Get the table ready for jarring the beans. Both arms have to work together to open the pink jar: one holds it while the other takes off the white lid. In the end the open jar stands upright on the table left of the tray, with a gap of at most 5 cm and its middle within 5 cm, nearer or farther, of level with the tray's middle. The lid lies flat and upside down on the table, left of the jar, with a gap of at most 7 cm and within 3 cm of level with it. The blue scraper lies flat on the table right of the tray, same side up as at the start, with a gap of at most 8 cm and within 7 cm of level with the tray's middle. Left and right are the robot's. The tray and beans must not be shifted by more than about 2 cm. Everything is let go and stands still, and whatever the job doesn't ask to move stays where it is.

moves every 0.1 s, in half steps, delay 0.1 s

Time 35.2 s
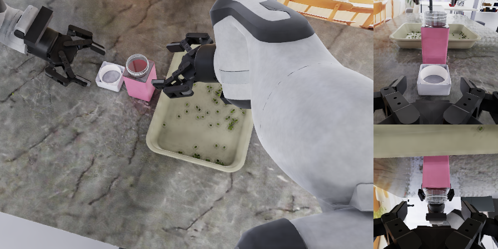C569 R486688356420554527467500405085e536579249 L447712369588537470468500405085e413611301

R504496494 L475460508
R497506497 L483472506
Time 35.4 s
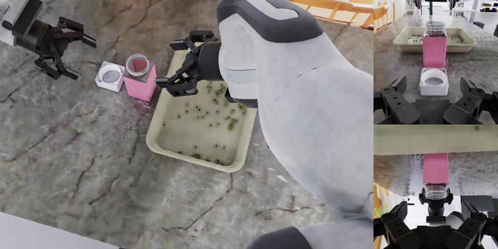C569 R487686356420554527467499405085e536578247 L443707370588537470468500405085e412609300

L485478505
L490486501
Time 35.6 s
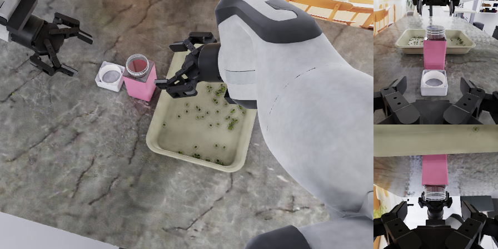C569 R487686355420554527468499405085e536578247 L441704371588537470468500405085e411609299

L492488501
L494488500
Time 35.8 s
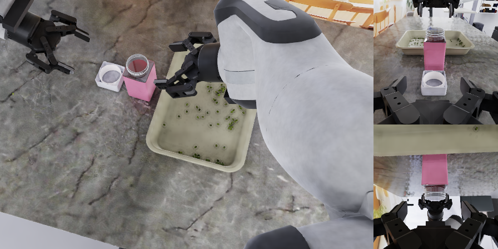C569 R487686355420554527468499405085e536578247 L440703371588537470468500405085e411608299

L492486503
L491486503
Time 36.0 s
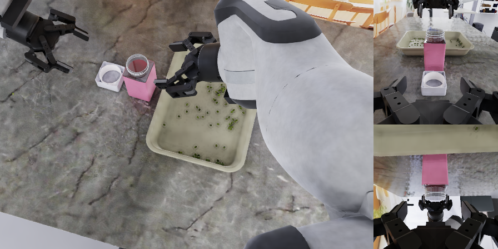C569 R487686355420554527468499405085e536578247 L440702371588537470468500405085e411608299

L492488503
L492488501
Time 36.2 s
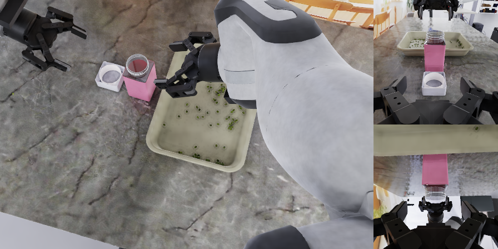C569 R487686355420554527468499405085e536578247 L439700372588537470468500405085e410608299

L494488500
L496494499
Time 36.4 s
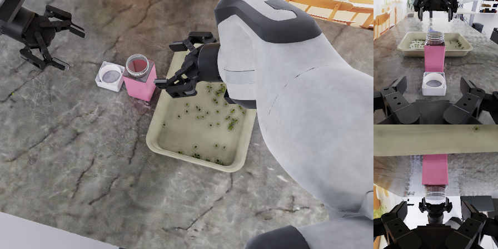C569 R487686355420554527468499405085e536578247 L438699372588537470468500405085e410608298

hold
hold
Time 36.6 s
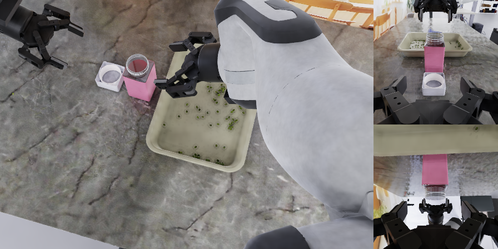C569 R487686355420554527468499405085e536578247 L438699372588537470468500405085e410607298

hold
hold
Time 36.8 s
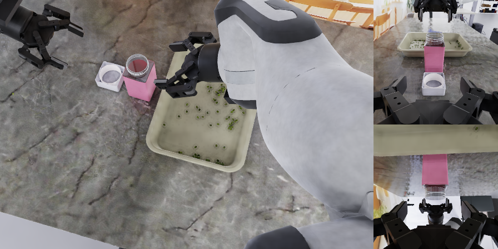C569 R487686355420554527468499405085e536578247 L438699372588537470468500405085e410607298

hold
hold
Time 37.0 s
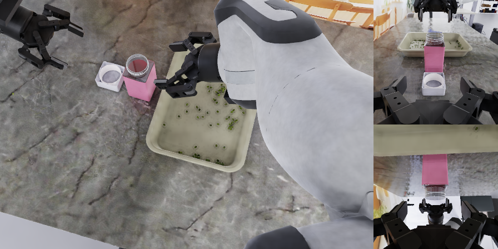C569 R487686355420554527468499405085e536578247 L438699372588537470468500405085e410607298

hold
hold
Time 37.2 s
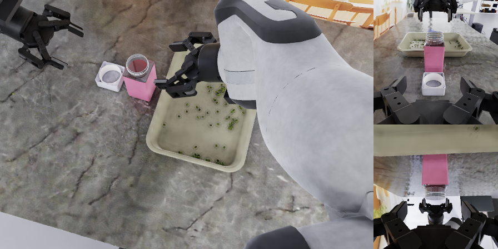C569 R487686355420554527468499405085e536578247 L438699372588537470468500405085e410607298

hold
hold
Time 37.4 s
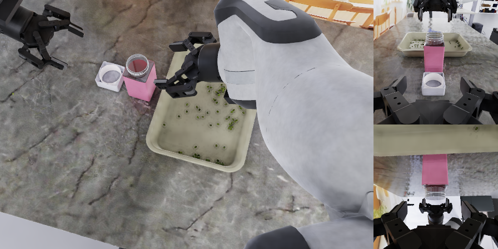C569 R487686355420554527468499405085e536578247 L438699372588537470468500405085e410607298

hold
hold
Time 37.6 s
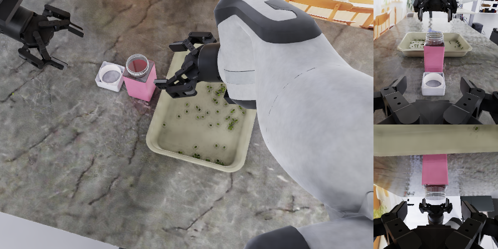C569 R487686355420554527468499405085e536578247 L438699372588537470468500405085e410607298

hold
hold
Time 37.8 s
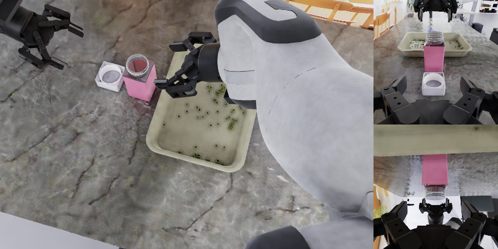C569 R487686355420554527467499405085e536578247 L438699372588537470468500405085e410607298

done
